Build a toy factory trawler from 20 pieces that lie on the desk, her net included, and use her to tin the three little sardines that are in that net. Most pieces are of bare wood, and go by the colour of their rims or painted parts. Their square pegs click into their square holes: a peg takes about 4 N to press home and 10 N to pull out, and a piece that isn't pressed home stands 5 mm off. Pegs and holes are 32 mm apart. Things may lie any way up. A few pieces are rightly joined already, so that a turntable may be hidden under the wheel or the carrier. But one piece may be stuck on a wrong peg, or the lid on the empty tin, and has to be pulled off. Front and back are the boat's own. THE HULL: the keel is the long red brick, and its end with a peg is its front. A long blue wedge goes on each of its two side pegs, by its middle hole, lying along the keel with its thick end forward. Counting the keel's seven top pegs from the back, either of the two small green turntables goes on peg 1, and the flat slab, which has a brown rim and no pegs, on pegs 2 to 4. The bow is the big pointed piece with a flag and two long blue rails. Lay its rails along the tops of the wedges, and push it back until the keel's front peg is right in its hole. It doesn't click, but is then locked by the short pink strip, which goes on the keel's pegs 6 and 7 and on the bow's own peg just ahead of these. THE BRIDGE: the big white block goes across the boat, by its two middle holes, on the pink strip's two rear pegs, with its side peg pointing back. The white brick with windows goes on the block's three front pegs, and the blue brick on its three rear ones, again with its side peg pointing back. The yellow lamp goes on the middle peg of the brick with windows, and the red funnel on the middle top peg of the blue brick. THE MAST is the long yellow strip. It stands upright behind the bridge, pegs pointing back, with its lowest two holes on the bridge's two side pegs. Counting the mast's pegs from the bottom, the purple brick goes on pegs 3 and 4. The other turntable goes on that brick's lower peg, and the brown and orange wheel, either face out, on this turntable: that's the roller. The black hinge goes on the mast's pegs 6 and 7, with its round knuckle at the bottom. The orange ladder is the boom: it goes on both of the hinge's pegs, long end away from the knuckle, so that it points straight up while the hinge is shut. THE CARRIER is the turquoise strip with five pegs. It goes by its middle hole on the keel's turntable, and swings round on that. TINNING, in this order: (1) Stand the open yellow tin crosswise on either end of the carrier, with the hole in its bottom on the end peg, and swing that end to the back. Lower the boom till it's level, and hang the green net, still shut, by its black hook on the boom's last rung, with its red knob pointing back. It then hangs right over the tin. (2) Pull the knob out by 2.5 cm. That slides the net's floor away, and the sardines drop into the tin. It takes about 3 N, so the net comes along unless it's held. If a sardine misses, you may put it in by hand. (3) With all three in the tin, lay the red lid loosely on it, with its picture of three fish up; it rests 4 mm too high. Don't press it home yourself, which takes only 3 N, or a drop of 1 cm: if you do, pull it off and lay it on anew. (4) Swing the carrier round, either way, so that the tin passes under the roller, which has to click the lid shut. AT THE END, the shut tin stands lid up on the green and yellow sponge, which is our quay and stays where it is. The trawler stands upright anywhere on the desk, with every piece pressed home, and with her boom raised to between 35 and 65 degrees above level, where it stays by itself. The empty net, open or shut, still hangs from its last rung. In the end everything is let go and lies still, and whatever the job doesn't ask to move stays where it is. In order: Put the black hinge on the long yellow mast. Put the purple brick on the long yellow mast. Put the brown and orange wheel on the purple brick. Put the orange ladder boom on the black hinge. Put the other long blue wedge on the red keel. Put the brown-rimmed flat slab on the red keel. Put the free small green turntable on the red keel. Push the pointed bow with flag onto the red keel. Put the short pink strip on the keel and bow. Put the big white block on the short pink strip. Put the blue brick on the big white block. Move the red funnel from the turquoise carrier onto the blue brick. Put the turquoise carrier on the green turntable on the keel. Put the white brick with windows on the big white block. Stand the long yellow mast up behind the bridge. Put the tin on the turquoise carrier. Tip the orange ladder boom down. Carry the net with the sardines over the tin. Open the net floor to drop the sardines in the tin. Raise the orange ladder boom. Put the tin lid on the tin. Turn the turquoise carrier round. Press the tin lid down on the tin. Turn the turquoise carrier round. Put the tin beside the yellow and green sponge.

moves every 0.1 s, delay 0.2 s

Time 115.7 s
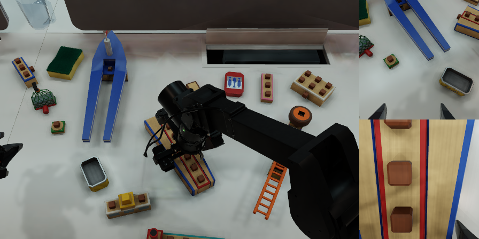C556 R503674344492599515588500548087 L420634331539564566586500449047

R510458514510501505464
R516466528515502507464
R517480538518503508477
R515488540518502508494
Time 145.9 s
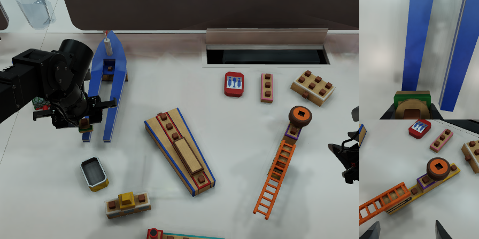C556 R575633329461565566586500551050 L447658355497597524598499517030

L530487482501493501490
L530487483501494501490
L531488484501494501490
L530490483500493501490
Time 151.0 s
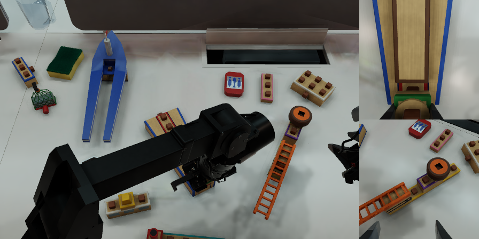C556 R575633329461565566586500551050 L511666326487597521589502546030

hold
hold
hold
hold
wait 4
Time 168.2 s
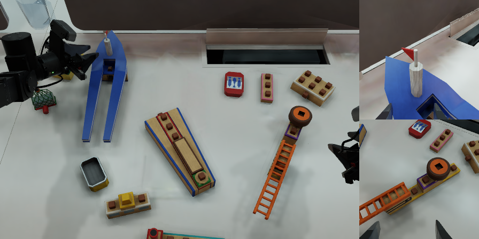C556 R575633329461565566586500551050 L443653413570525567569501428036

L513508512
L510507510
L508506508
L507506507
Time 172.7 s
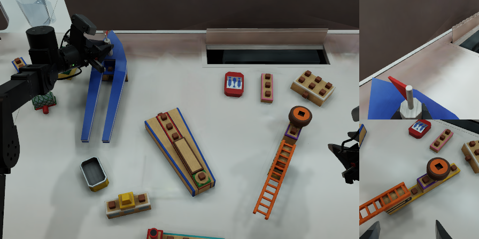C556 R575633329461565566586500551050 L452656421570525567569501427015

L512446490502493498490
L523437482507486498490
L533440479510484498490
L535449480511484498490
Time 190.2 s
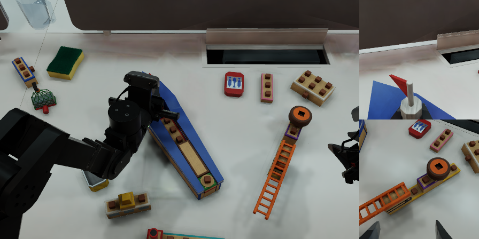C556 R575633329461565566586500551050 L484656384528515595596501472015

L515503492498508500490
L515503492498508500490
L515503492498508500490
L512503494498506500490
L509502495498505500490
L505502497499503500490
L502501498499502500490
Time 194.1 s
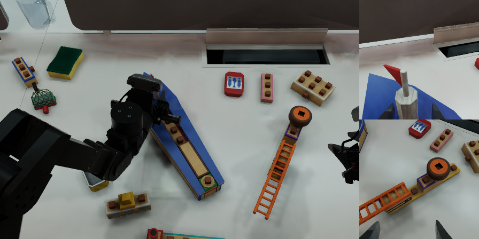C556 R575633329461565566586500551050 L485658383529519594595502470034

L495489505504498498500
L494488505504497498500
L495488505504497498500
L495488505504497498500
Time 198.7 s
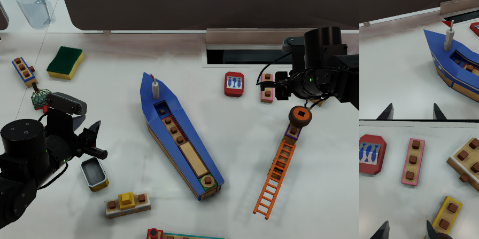C556 R561649376496582556600502504033 L451644349535540585592502461035

R498515525495510498500 L471490481493505504500
R498515520496509498500 L471491480492505504500
R499515515497507498500 L471491480492505504500
R500513513497506498500 L471491480492505504500
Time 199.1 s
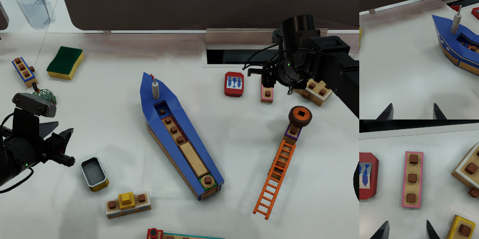C556 R559656388503586551600501491033 L437640341537550578590502457035

R501507508498504498500 L484495487495504502500
R503505503499503498500 L488495488496505502500
R503503503 L486492488497505502500
R503503504 L484490489497504502500
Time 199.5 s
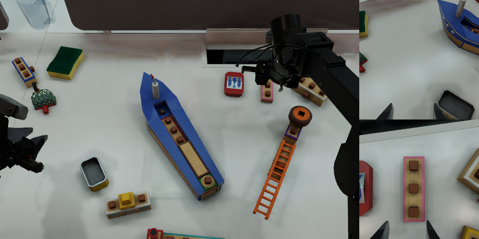C556 R558660391506588548599501487033 L429638336537557573589502454035

R503503504 L488492490497504501500
R503501504 L492495493498503501500
R503498504 L494496494499503500500
R504496503502501499500 L494496495499502500500
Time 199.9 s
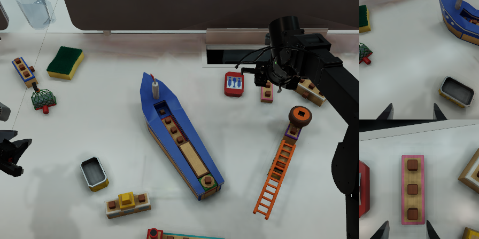C556 R558662392506588547599500486033 L423635333538561569587502451035

R504496503 L494496496499502500500
R504496503502500499500 L495496496
R503496502 L495496496499502500500
R502496502 L498496498
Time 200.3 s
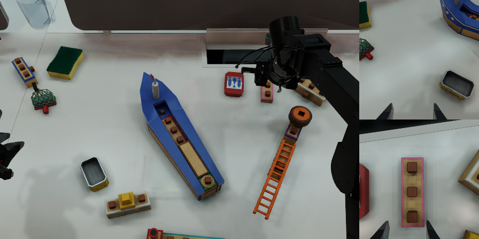C556 R559662392507588548599500486033 L420634331539562568586501450035

R502496501 L500499500
R502495501 L500501501499500500500
R502495501
R502496501
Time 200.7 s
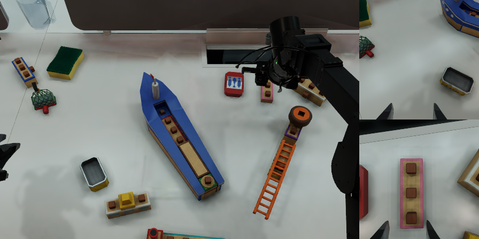C556 R559662392507587548599500486033 L420634330539563567586501449035

R502496501
R502496501
R501495501
R501495501
R502496501
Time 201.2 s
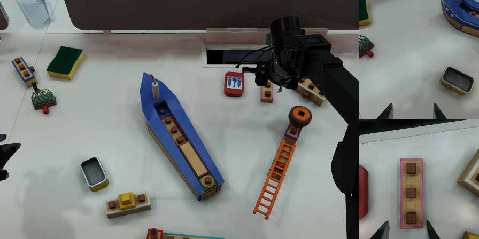C556 R559662392507587548599500486033 L420634330539564567586501449035

R502496501
R501496501
R501496501
R501495501
R501495501
R501496501
R501496501
R501495501
R501495501
R501496501
R501496501
R501495501
R501495501
R501495501
R501496501
R501496501
R501496501
R501496501
R502501504
R502508507
R503514512
R503518512
R503515511501500500500
R503511510
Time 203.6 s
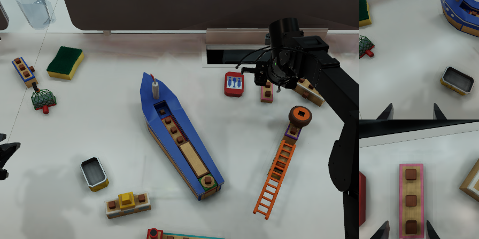C556 R560667396507587548599500486033 L420634330539564567586501449035

R502509509
R502508507
R501507506501499500500
R501504505
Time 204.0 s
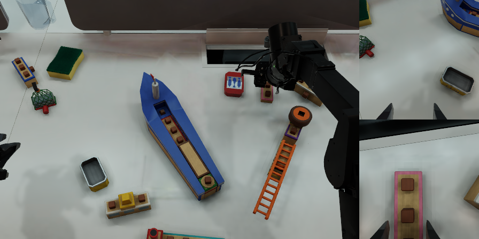C556 R560670398507587549599500486033 L420634330539564567586501449035

R501504505
R501506505
R501505503
R500503500
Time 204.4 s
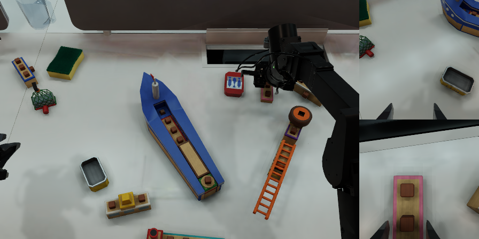C556 R561672399506586550599501487033 L420634330539564567586501449035

hold
hold
hold
hold
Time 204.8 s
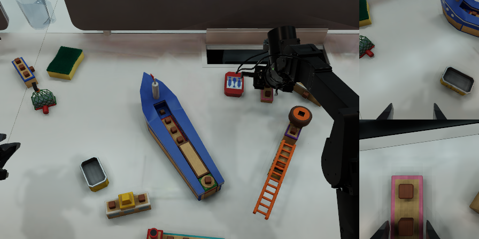C556 R561673400506587550599501487033 L420634330539564567586501449035

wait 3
R500499500500500499466
R500499500500500499466
R500499500500501499480
R501500500499501500488
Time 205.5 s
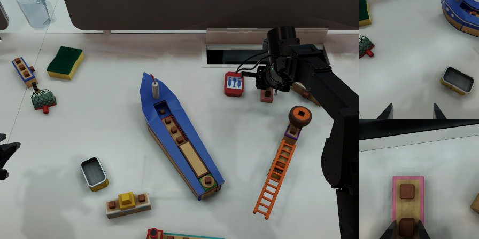C556 R560673400506586550599500487016 L420634330539564567586501449035

R501500500499500500488
R501501500499500500488
R501504499
R501504499
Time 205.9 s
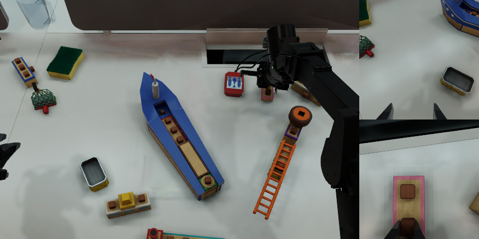C556 R560672400506586550599500487012 L420634330539564567586501449035

R501504499
R501504499
R501504499
R501504499
R501504499
R501504500
R501503500
hold
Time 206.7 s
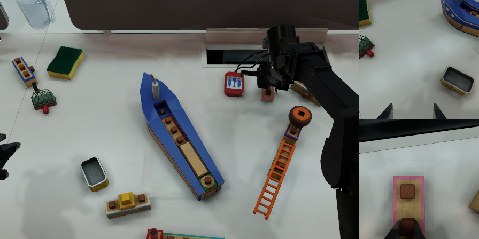C556 R560672400507587550599500487012 L420634330539564567586501449035

hold
hold
R500493500
R500486499
R496473493500499500490
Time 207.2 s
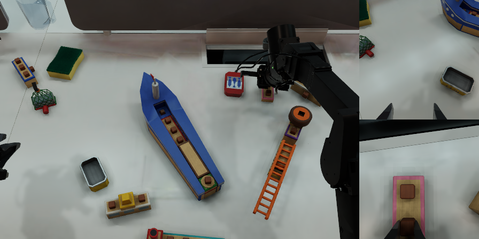C556 R561672400507587549599500487013 L420634330539564567586501449035

R492464487500497500490
R478454481501494500490
R467453477501491500490
R457461473500488500490
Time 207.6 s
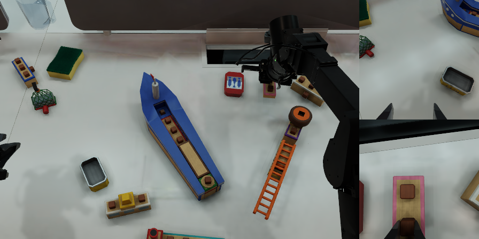C556 R559663397506587549599500488013 L420634330539564567586501449035

R454467473499487500490
R459475477499489500490
R464481481500490499490
R468483483501491499490
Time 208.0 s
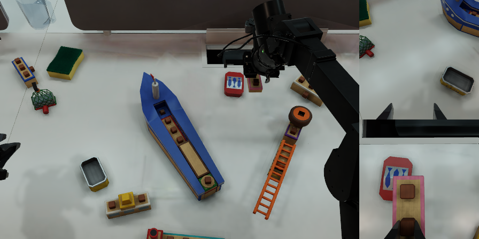C556 R541648388497587549600500504013 L420634330539564567586501449035

R480487489501494500490
R479490489500494500490
R473491486500493500490
R466488484501491499490
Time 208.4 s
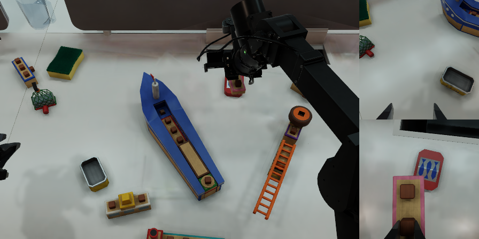C556 R532644383493587549599500513013 L420634330539564567586501449035

R474490488501493500490
R477491489501494500490
R475493487501493500490
R466493484501491499490
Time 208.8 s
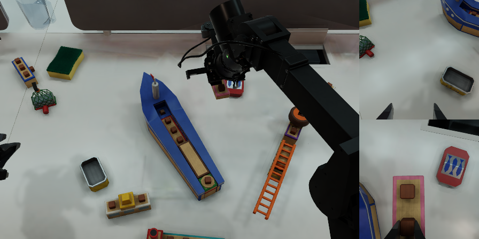C556 R521643379489587548597500522013 L420634330539564567586501449035

R474494487501493500490
R477498489501494500490
R474503489500493499490
R465503487501490500490
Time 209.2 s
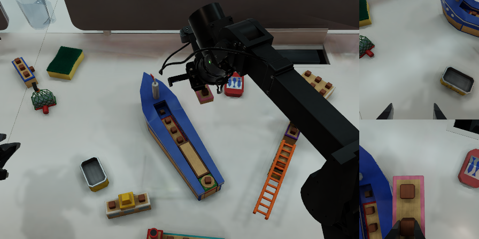C556 R510641374484587546595500531013 L420634330539564567586501449035

R474503489501492500490
R478511493501494500490
R476517496501494500490
R472519495501493500490
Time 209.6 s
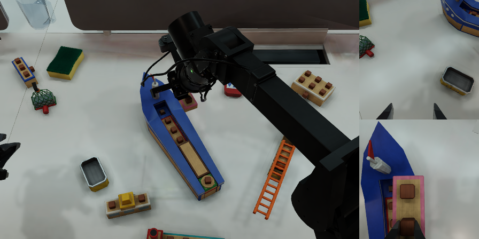C556 R500643369480587545591500541013 L420634330539564567586501449035

R476522495500493500490
R485521498500495500490
R491518501501496500490
R492515500501497500490
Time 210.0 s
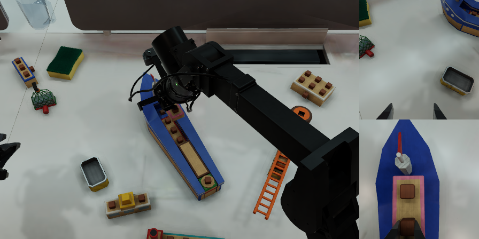C556 R492651368477587543588500547012 L420634330539564567586501449035

R492509500
R494508499
R497509499
R499509499
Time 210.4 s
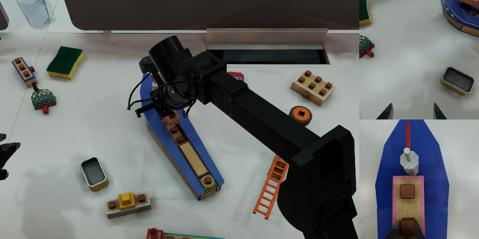C556 R491655368476587543587500549012 L420634330539564567586501449035

R499506499
R501500501
R503496502501501501490
R503496502
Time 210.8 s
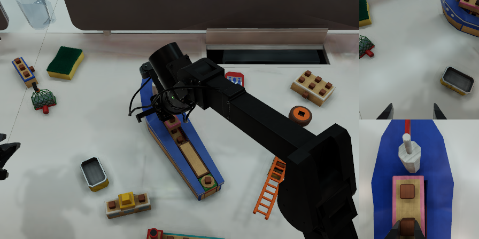C556 R491658367476587543587500549013 L420634330539564567586501449035

R502496502
R501496501
R501496501
R501496501
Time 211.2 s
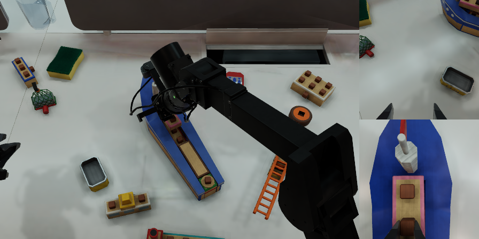C556 R491658368476587542587500549013 L420634330539564567586501449035

R501496501
R501496501
R501496500
R500498500
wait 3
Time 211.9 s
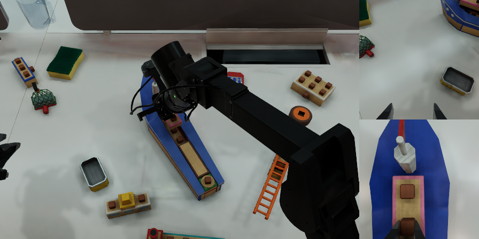C556 R491657368476587543587500549013 L420634330539564567586501449035

R500503501500501500490
R500506501500502501490
R500506500
R500505500
R500506500
R500507499
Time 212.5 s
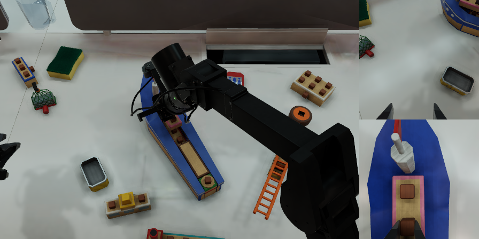C556 R491658368476587544588501547013 L420634330539564567586501449035

R501508498
R501509497
R501510497
R501509497
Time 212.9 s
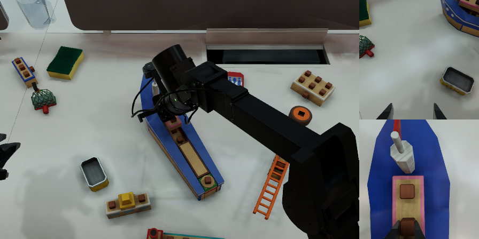C556 R492659368475586545588501547013 L420634330539564567586501449035

R501509497
R501509497
R501509497
R501509497
R502509497
R501509497
R501509497
R502509497497500499490
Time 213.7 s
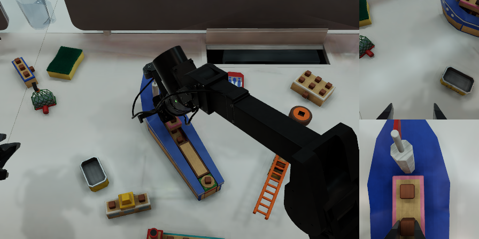C556 R492659368475585546588501547013 L420634330539564567586501449035

R502509497497500499490
R501509497
R501509497
R502509497497500499490
R501509497
R502509497
R502509497497500499490
R501509497497500499490
R501509497
R502509497497499498490
R502509497497499498490
R502509497
R502509497
R501509497
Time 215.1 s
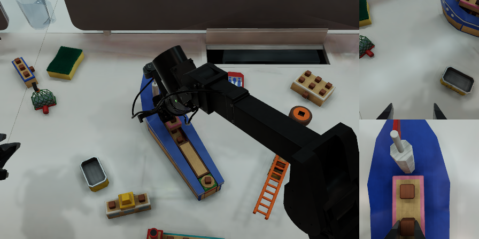C556 R491659368475585545588501547013 L420634330539564567586501449035

R501509497
R501508497
R501508497
R501508497
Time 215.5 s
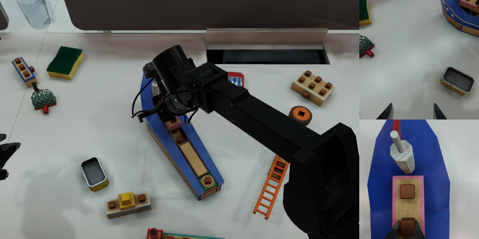C556 R492659368475586545588501547013 L420634330539564567586501449035

R502505497
R502501496497499499490
R502505496497499499490
R502508496
R501508496
R501510497
R501512497
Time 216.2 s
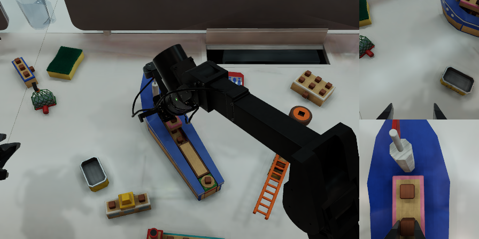C556 R492659368475586544588501547013 L420634330539564567586501449035

R501511497
R500509498
R500507499
R500507498
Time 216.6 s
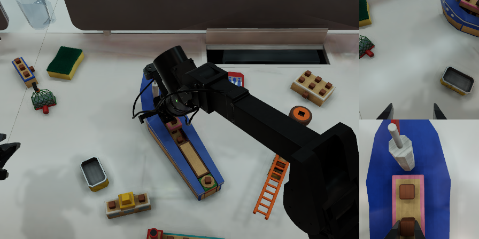C556 R492659367475586544588501547013 L420634330539564567586501449035

R500507498
R500508498
R500508498
R500507499
R500507498
R500507498
R501508498497500498490
R501509497495500497490
R501510496493500497490
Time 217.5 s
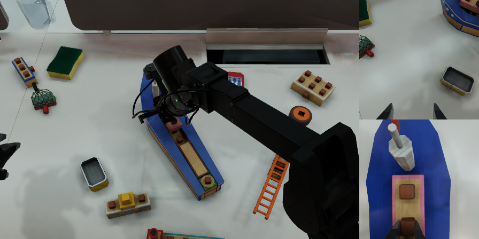C556 R492659367475587543588501547013 L420634330539564567586501449035

R501511494492500497490
R502515494493500497490
R502518494495500498490
R502519494496500498490
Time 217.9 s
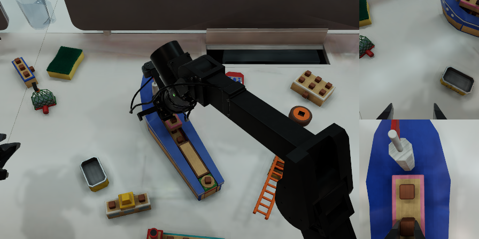C556 R492659368478589540588501547013 L420634330539564567586501449035

R502518495496500499490
R501515496497500499490
R501514496497500499490
R501512497497500499490
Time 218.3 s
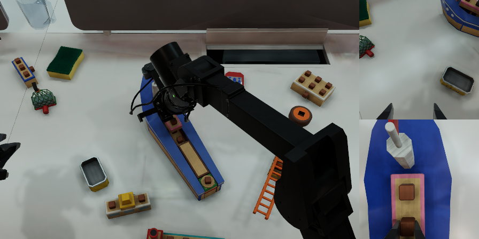C556 R492660367478589539588501547013 L420634330539564567586501449035

R501511497497500499490
R501511497
R501511497
R501511497
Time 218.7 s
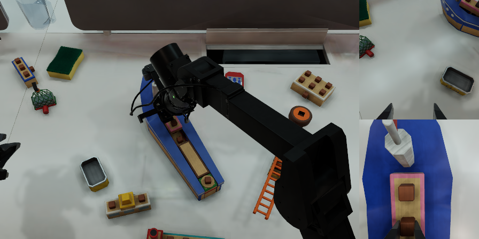C556 R492661367478590539588501547013 L420634330539564567586501449035

R501510497
R501510497
R500504499499500500490
R500498501500500500490
R500497500
R500497500
R501497498
R501497497
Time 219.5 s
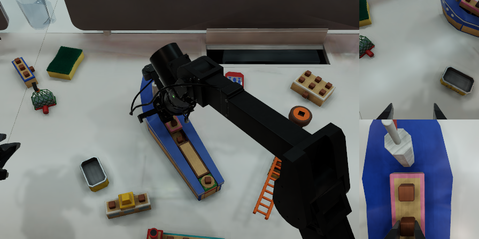C556 R492661367479590538588501548013 L420634330539564567586501449035

R502498496
R502498494499500500490
R501497496
R501496498
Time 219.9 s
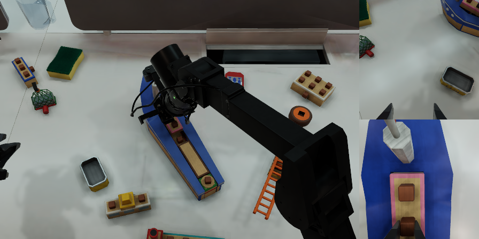C556 R493661366478590538588501548013 L420634330539564567586501449035

R501495499
R501495500
R500495500
R500495500
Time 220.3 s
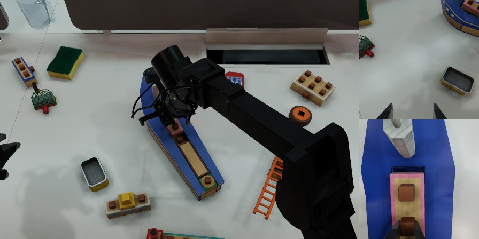C556 R493662365479591537588501548013 L420634330539564567586501449035

R500494500
R500495500
R500495500
R500495500
R500495500
R500494500
R500495500
R500495500
R500495500
R500495500
R500494500
R500495500
R500495501
R500495501
R500495501
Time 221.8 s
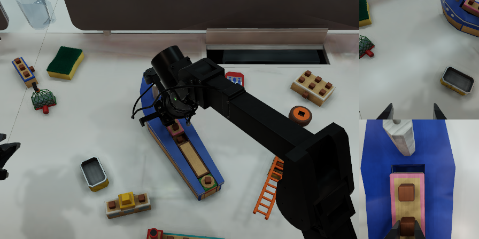C556 R493662365479591536588501548013 L420634330539564567586501449035

R499495502
R499495502
R499495502
R499495502
R499495502
R499495502
R499495502
R499495502
R499496502
R499497501
R498497501
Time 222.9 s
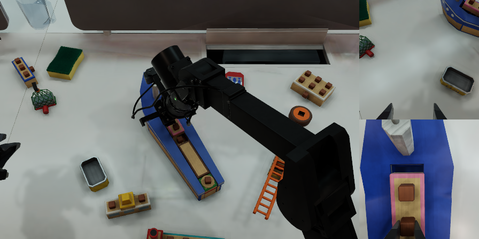C556 R493661365479591537588501548013 L420634330539564567586501449035

R499498501
R499498501
R498498501
R498498502
R497497503
R497498502
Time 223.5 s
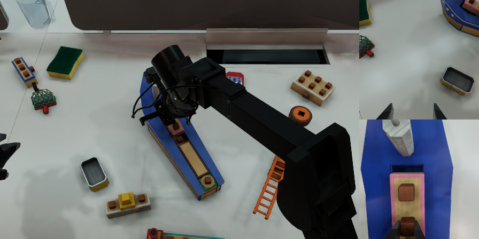C556 R493661365479590537588501548013 L420634330539564567586501449035

R498502500
R499507500
R499509501
R499511500498500500490
